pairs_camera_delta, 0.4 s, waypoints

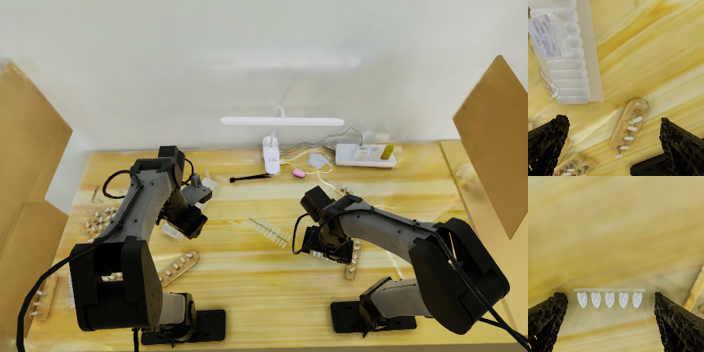R 165 214 831, 1 55 83, 96 24 -17, 79. L -208 130 794, 1 56 83, 83 46 -32, 82. Camera 828, -1 -55 -84

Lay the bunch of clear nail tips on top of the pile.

R: position x=+0 y=+1 z=-1 grip=-32 | L: position x=+0 y=+0 z=+0 grip=-1
